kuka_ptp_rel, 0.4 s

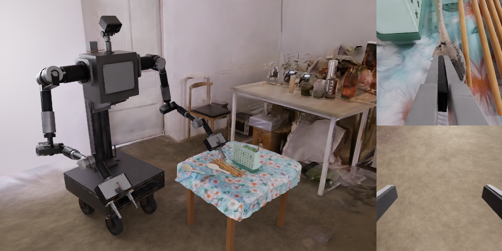R joints 109 -77 -87 -78 17 50 -7, 709 -422 124, 74 0 -67, 0 -100 0, 82. L joints -82 -72 106 -94 -4 36 -11, 643 467 44, 72 -9 -69, -17 -98 -5, 0. Torso joints 416. Base. Camera 1645 -1093 945, -61 72 -34, 76 65 0

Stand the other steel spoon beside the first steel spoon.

L: PTP_REL {A1 1.86, A2 1.31, A3 -0.56, A4 -2.60, A5 -0.81, A6 1.56, A7 -0.11}
